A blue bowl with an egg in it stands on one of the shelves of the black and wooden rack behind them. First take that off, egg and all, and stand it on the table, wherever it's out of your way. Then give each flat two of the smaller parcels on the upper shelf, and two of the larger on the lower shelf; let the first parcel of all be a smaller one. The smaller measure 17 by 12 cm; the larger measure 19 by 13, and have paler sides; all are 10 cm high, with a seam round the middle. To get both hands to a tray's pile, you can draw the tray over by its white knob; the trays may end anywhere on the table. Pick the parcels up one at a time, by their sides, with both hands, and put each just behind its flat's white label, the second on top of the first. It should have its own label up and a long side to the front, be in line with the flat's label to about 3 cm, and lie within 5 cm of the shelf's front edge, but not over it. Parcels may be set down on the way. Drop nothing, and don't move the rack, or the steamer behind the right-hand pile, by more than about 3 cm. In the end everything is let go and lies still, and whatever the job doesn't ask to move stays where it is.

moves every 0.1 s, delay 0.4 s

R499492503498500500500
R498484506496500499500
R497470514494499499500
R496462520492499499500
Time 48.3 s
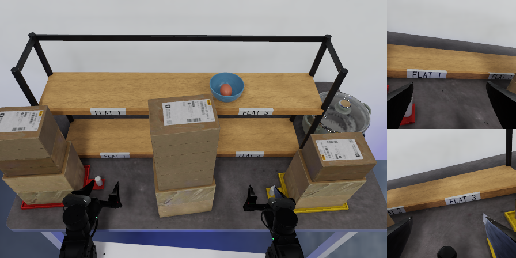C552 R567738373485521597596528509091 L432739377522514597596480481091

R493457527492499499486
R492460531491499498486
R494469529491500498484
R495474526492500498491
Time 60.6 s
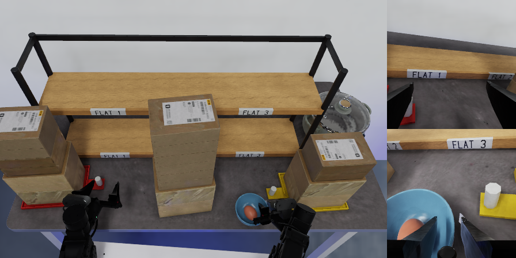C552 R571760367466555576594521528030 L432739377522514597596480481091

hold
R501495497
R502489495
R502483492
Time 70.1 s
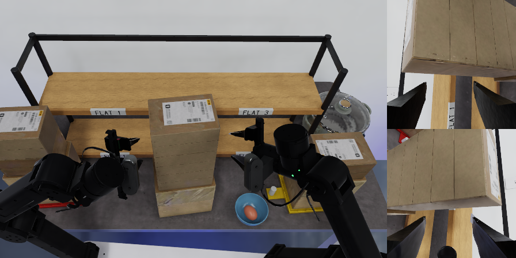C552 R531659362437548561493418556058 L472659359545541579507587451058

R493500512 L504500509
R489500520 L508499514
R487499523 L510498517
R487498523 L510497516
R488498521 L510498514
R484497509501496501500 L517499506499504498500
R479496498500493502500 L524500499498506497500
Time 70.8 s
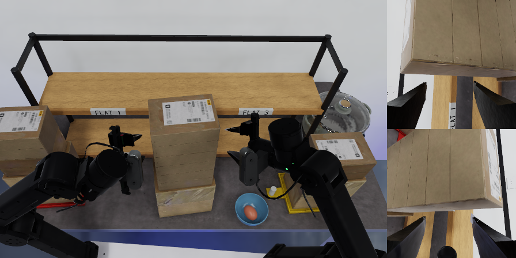C552 R528660367437549561493419558058 L473660363543542580507587451058

R478495491499490504500 L527500493497509496500
R477494487498487507500 L528500490496511495500
R473493484498484508500 L532501487494514494500
R472493483498483508500 L532501486494514493500
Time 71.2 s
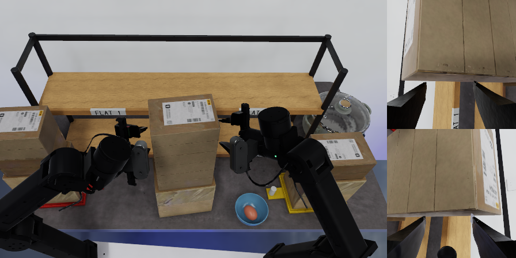C552 R523660373437549560492419558058 L476659368544542580507587451058

R472488483498483509500 L531496487495513493500
R473483484499484509500 L530492487495513492500
R472477484499484509500 L530486487495513492500
R472474484499483509500 L530483487495513493500
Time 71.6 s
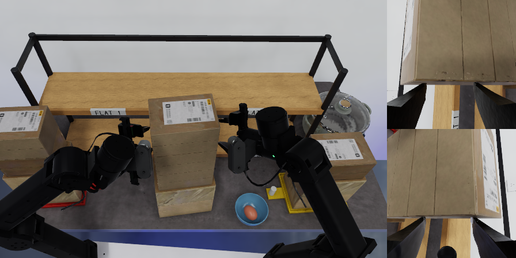C552 R523660373437549560492419558058 L478660368544542579507587450058

R473481484499484508500 L530489486495512493500
R473489483498484508500 L530497486495512494500
R473492484498484508500 L530500487495512493500
R473492485499484508500 L530500488495512493500
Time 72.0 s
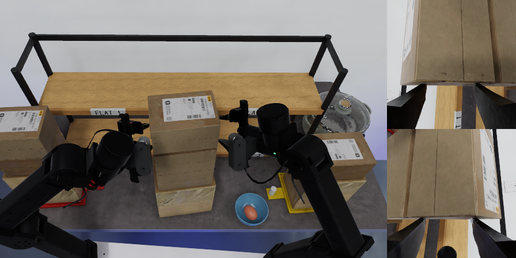C552 R523656373436548560493418557059 L478656368545541579508587451058

R473491485499484508500 L530499488495512493500
R473490485499484509500 L530498487496512493500
R473490485499484508500 L530499487496512493500
R473490485499484508500 L530499487495512493500
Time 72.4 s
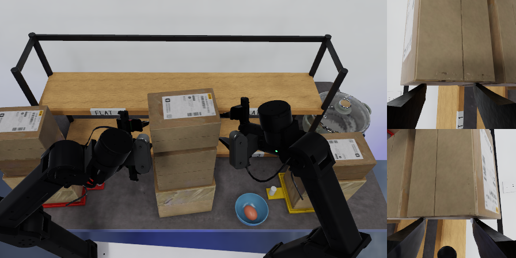C552 R523654373436548560493418557059 L478654368545542579507586450058

R472490485499484509500 L530498487495512493500
R473491485499484509500 L530498487495512493500
R473490485499484509500 L530499487496512493500
R473490484499484508500 L530499487496512492500
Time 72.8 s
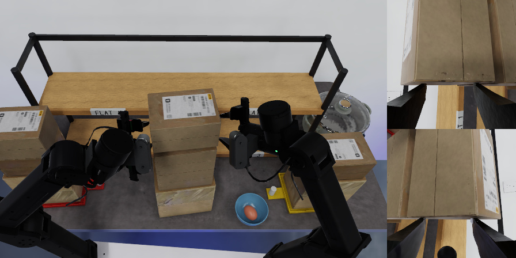C552 R523654373436548560492419557059 L478654368545542579507586450058

R473490484499484508500 L530498487496512492500
R473488492499484509500 L530495496496513493500
R473486499499484510500 L531493505496514493500
R474487507500485510500 L532492515497516493500
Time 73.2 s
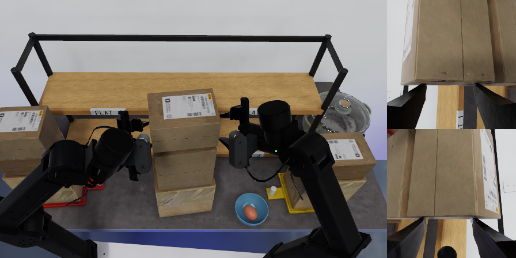C552 R523655373436548560493419558059 L478654368544542579507586450058

R475486511501485510500 L533491520498518493500
R475486514501485510500 L533490522500518493500
R475487514502484510500 L533490522500519492500
R475489514502484510500 L533491521501520492500
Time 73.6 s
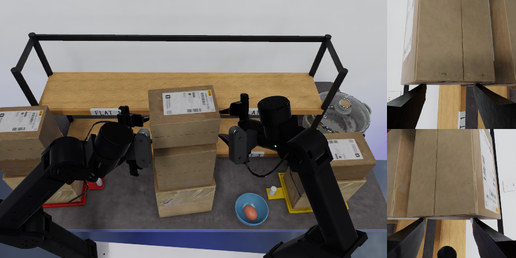C552 R523654376436548560494419558059 L478654372544543579507586449058

R475489514502485510500 L533491521501520492500
R474491515502485509500 L532492520502520492500
R474492515502485509500 L532494520502520492500
R473496515502485508500 L532497518502520492500
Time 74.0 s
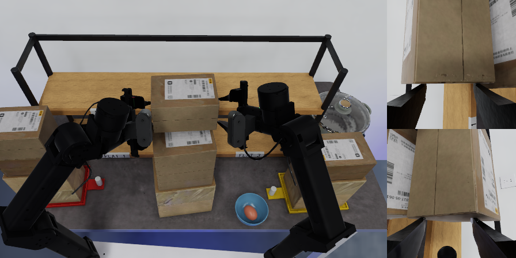C552 R523654387435546561497419558059 L478654386546543577504586449058

R473499515502485508500 L531499517502520491500
R471501514502486507500 L531501515502521491500
R470504514502486507500 L531502514502521491500
R470505514503487507500 L531503513503520492500
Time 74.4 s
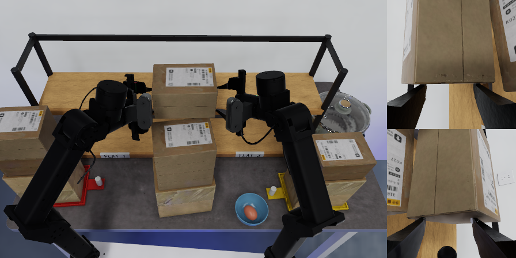C552 R522655399435545561499419558059 L477655399548543576503586450058

R470506514503487506500 L531504513503520491500
R469506514503487506500 L531504512503521491500
R470507515503487506500 L532504511503521491500
R471509515503488505500 L534505510503521491500
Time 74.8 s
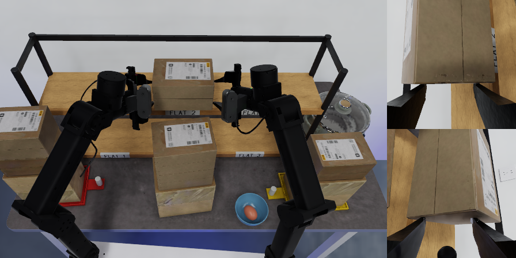C552 R521660410436545562499419558059 L476660411550543575502586449058

R470509515503488505500 L534506509503521491500
R470510514503488505500 L535507508503521491500
R470510515503488505500 L536506507503522490500
R471508511503488505500 L537504502503522491500
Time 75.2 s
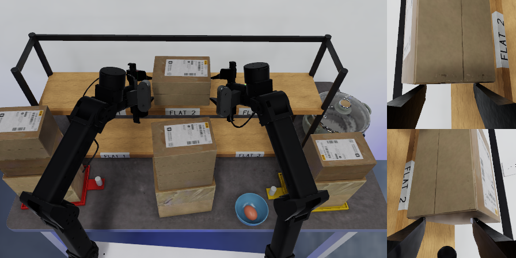C552 R520667420437546563500419558059 L475668422551543575501586450058

R471506506503488505500 L537501497503522491500
R471503497504488506500 L538498488504521491500
R472504493503487506500 L538499482503521491500
R475502492503489505500 L534497482503519492500
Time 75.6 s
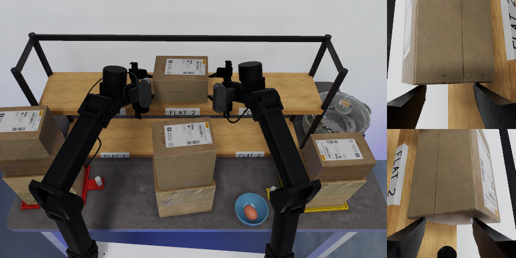C552 R519675430439547564499419559059 L474676433552543574502586449058

R479499493503491504500 L530494484502516493500
R485499496502495502500 L523495488501512496500
R491500499501497500500 L517496492501508497500
R494501501501499499500 L512498494500506498500
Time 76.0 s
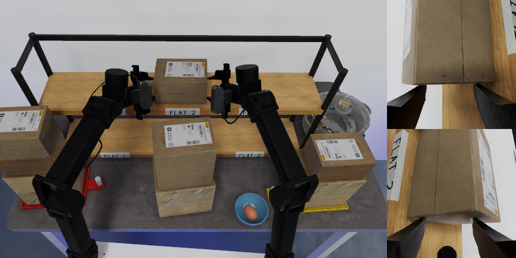C552 R518681434440547565500419558059 L474682436553542574501587450058

R497500501501499499500 L508498496500505499500
R499500501501499500500 L504498496500504499500
R501500501501499500500 L501498497501503499500
R503499502501500499500 L499498498501502500500
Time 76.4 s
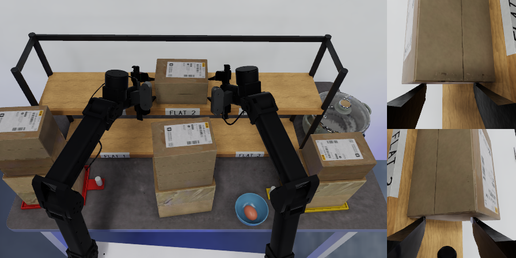C552 R519682435442547567500418557059 L474682436554541574501587451058

R505500503 L497498500
R507501503501501498500 L495500501501500500500
R507503503 L495500501
R505503503 L498499501
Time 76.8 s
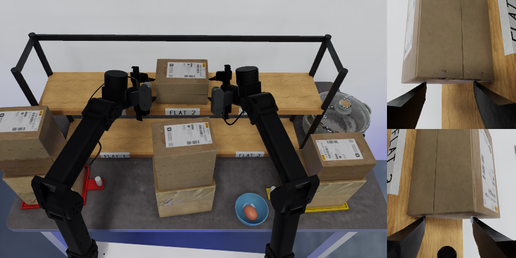C552 R520682435443547567500418557059 L474682435554541574501587451058

R503502502 L500498501
R501502502
R500502502
R500502501
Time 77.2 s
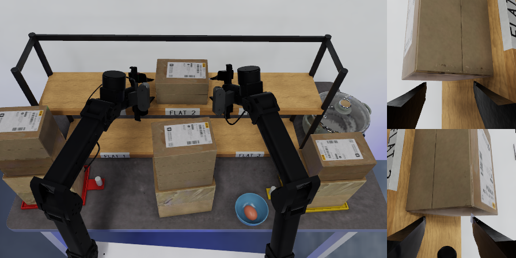C552 R521682435444547568500418557059 L472682436554541574501587451058

R500503501
R500503501
R500503501
hold
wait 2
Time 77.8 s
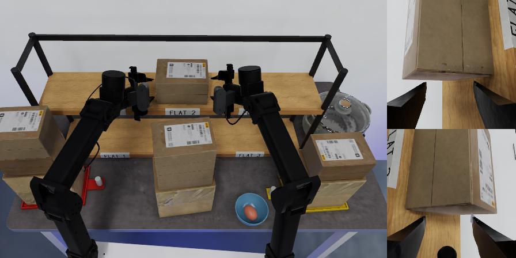C552 R522682435444547568499417556059 L472682436554540574501587451058

R502499493 L496498492500499501500
R504497485 L492497484501499502500
R505493477500501499500 L489495474502498502500
R506491472 L488496470503498503500
R506493470 L489496468504497503500
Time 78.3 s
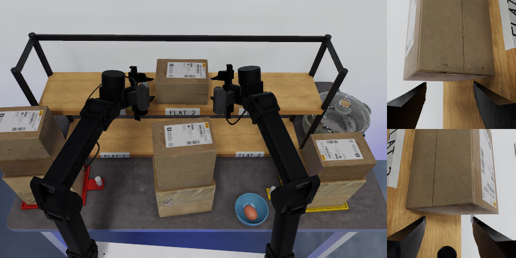C552 R522683435444548568499418557059 L472682435554540574501588452058

R505495469 L492496467505496503500
R504495468500501499500 L494497466505495502496
R504495467501501498500 L495497466505495502500
R504497467 L496498467506495502494
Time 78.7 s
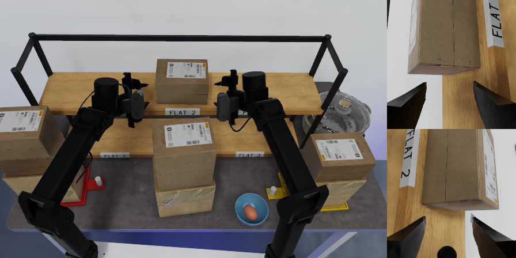C552 R525681426445548568498418557059 L468679425552539576500589455058

R504497467501502499500 L497498467506494502495
R504498466502502499500 L498499467506494501494
R503498465 L498499466506494501500
R503499466503502500500 L498500467507494500494
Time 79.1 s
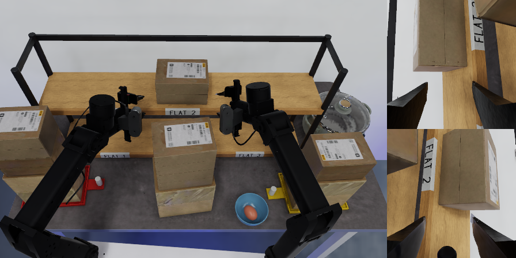C552 R526679414446549568497417556059 L467678411548535580499592461054

R503500466503502500500 L499500468507494500495
R503500466503502500500 L500500469507494499494
R503500467504501500500 L500500469507494499500
R503502466504501500500 L500501470507494499495
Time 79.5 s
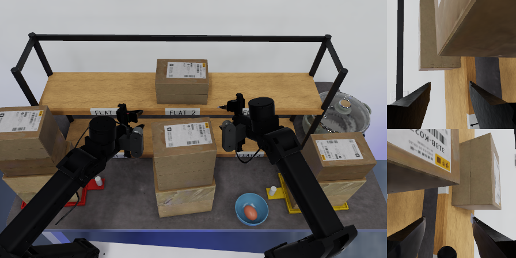C552 R527679400447548570495416555059 L468677398544529585498595469047

R504502466504501501500 L499501471507494498500
R505501466505501502500 L498501471507494498500
R505500469505501502500 L498501472507494498500
R504498481503501502500 L496500483505495499500
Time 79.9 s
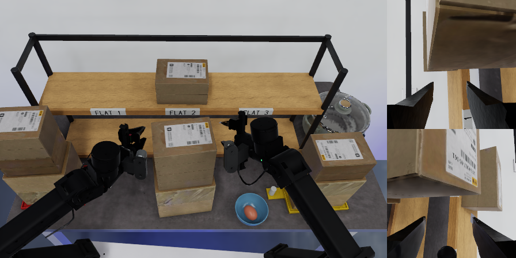C552 R528681386447547571494415552059 L471678384541522588498597477040

R505499485503501502500 L495500486504496499500
R505501483503500502500 L496500485503497499500
R505499483503500502500 L497500485503497499500
R505498487502500502500 L496500488502497499500
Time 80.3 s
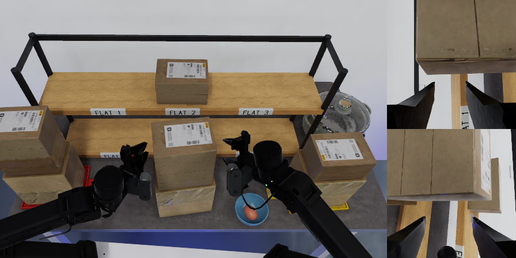C552 R529683374446543572493412547059 L473679373539514591499599485038

R504499491 L496500492501497498500
R504499492 L496500494501497499500
R504499493502501502500 L496500494
R504499492502501502500 L497501493
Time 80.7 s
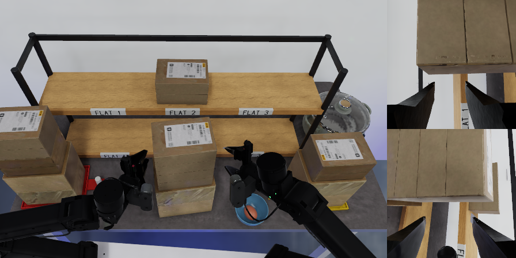C552 R530684368444541573493411545059 L473680367537511592500599489038

R504498493502500502500 L497501493501498499500
R504497493502500503500 L497502493
R503497494 L497501495
R503496497 L496500498
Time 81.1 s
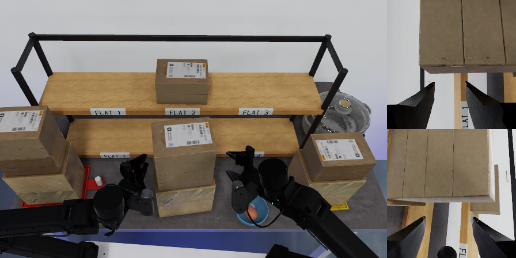C552 R531685365444540572493410544059 L473680364536509593500599490038

R503496499 L496500500
R502497499 L497500500
R502497500 L497500500
R502496500 L497500500
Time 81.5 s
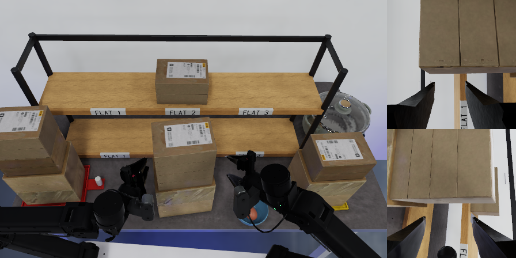C552 R531685362442539572493410543059 L474680362536508593501600491038

R502496500 L497500500
R502497500
R501497500
hold
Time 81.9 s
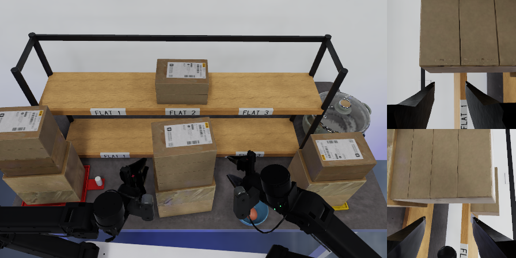C552 R531685362442539572493410543059 L473680362535508593501600491038

hold
hold
R497499507 L502500503
R493499513 L504500506
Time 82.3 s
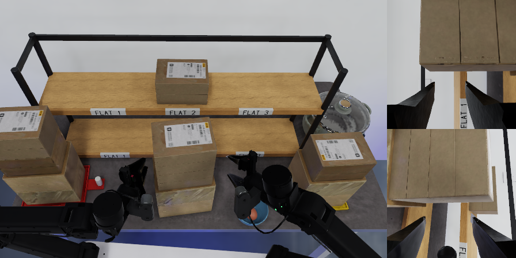C552 R532684362442537573495410542059 L473680362535508593501600491038

R487499520 L507499509
R484499524 L509498511501500500500
R484498523501497499500 L509497510
R486498521501497499500 L508497509
R482497508501494501500 L515498504500504500500
R477498496500492502500 L523499499500507500500
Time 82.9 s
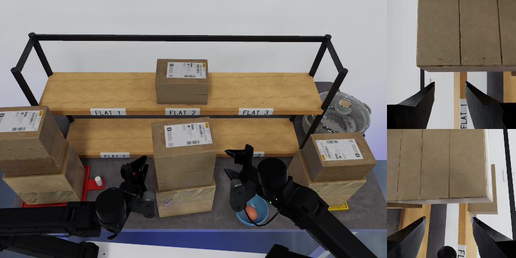C552 R529684368443538573496410543059 L474681364533508594501600491038

R476497488499488504500 L528500493500512500500
R475497485498485505500 L529501489500516499500
R471496481497481506500 L534502486500520500500
R471496480497481506500 L534502486500520500500
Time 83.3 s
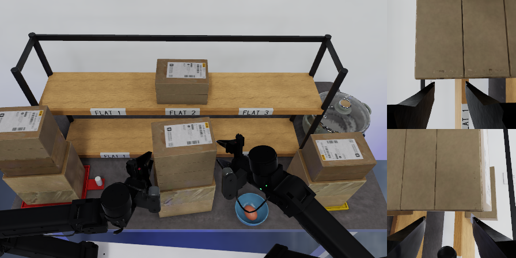C552 R524684374442537572495410542059 L477680367534508594501600491038

R471491480498481507500 L534498486500520499500
R471486480499481507500 L533494485500520499500
R471480480499481507500 L533488485500520499500
R471476480499481507500 L533484485500520499500
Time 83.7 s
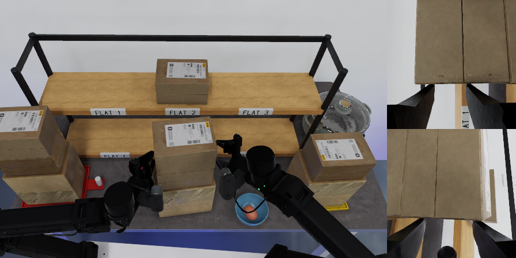C552 R523684374441537572494409542059 L478680368534508594501600491038

R472481480499482507500 L533490485500520499500
R472489480498482507500 L533497485499519499500
R472493480498482506500 L534501485499519500500
R472493481498482506500 L534501485499519500500
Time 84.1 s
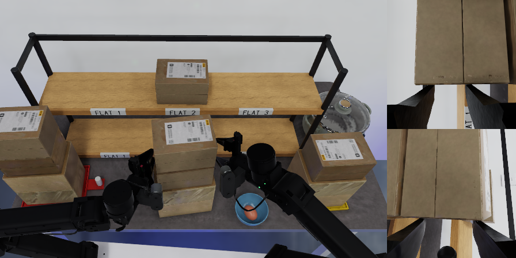C552 R523681374441537572495409542059 L478677368534507594502600492038

R472494481499482506500 L533502485500519499500
R471494481499482506500 L533502485500519499500
R471494481499482506500 L533502485500519499500
R471493481499481507500 L533501485500519499500
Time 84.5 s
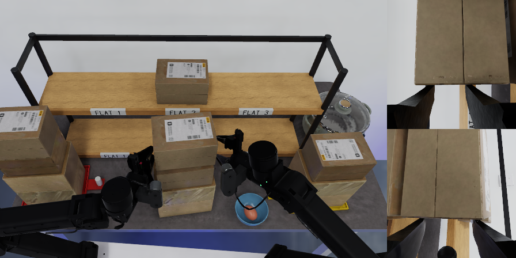C552 R523678374441536572495409542059 L478675368534508594502600491038

R471493481499481507500 L533501485500519499500
R478491486499482506500 L540499490500519499500
R485488490499483506500 L548496495500519499500
R493485495500484506500 L556494501500519499500
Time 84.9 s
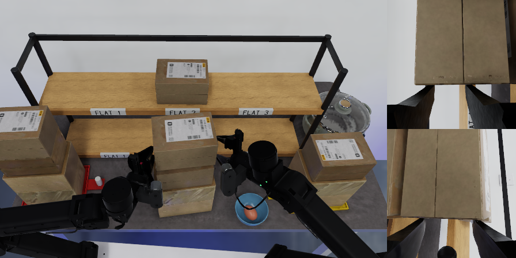C552 R523678374441537572495409542059 L478675368534508594501600491038

R496484497500483506500 L559493504500519499500
R497484499501483506500 L561493506500519498500
R497484500501483506500 L561493507500520498500
R496484500501483506500 L561494506500520498500
R496484500502483506500 L561494506500520499500
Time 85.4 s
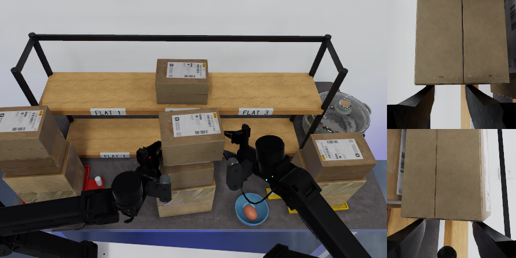C552 R529677378444537574496410543059 L485673372534508594501600491038

R496485499502483506500 L562495506501520499500
R496485500502482506500 L562496506501520498500
R495486500502481506500 L562497505501521498500
R494487500502481507500 L562497504500521498500
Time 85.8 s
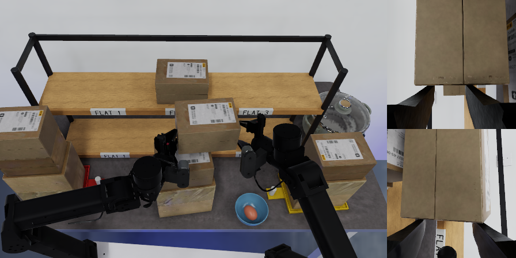C552 R540674386449538577497409542059 L495671381534508594501600491038

R494487500502481507500 L562498504500521499500
R494487501503481507500 L562499504501521499500
R493489502503481507500 L562501504501521499500
R492489503503481507500 L562501504501521498500
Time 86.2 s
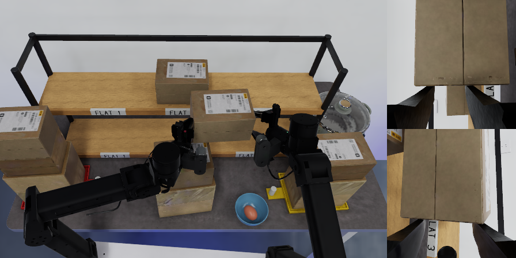C552 R551673393452538580498409542059 L506669389535507593501600492038

R490488505503481507500 L561501506501521498500
R488489507503480508500 L559501507501521498500
R485491510503480508500 L557502508500521499500
R482491512503480508500 L555504509500521499500
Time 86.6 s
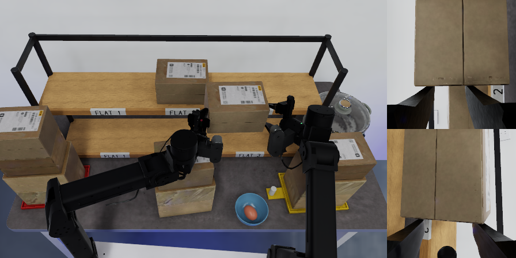C552 R562672400455538581499409542059 L517668398537507593500600492038

R479491513503479508500 L554506509500521499500
R479491514504479508500 L553507510501521498500
R478493515504479508500 L553508509501521499500
R477494515503480508500 L553508509500521499500
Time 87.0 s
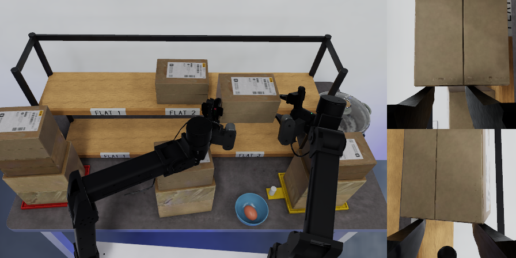C552 R571673410457538582500409542059 L526669409538507592500600492038

R476495516503480508500 L552509509500521499500
R475496516503480508500 L552511508500521499500
R473498513503479508500 L550512504500521498500
R471498509503479508500 L548512499500521499500
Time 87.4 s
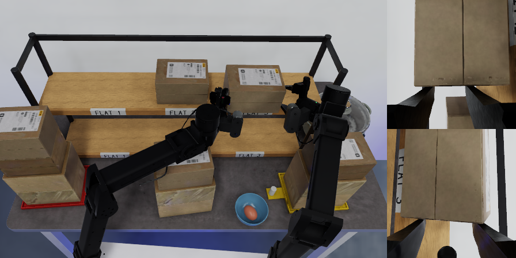C552 R577674422457537582500409541059 L532670421539507592500600492038

R466500499503480508500 L544514489501521498500
R463503492503480508500 L540517481501520498500
R465502490503483507500 L534514480501517498500
R469499492502485506500 L530509482500515499500
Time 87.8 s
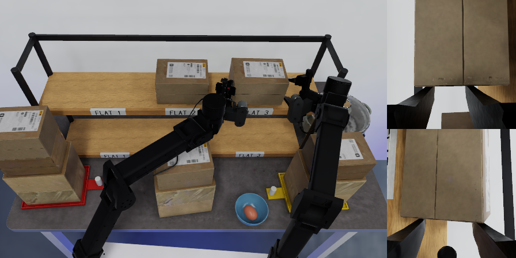C552 R582677432457537582500409542059 L537673432540507591500600492038

R477497495502489503500 L522504488500510499500
R484497497501492502500 L515502492500507499500
R489499499501495501500 L510502495500504499500
R488499499501495501500 L511502495500504499500
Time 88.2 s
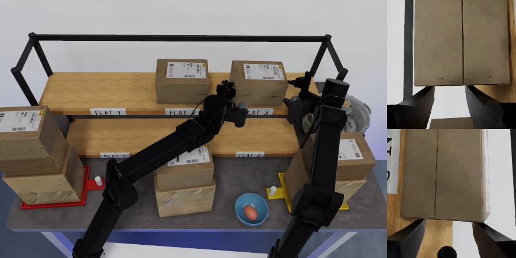C552 R583682434456537582501409542059 L538678434541507591500600492038

R493500500501496500500 L507501495500503499500
R497500500500497500500 L503501496500502499500
R499501500 L501500497
R502502500500498500500 L499500499501501499500
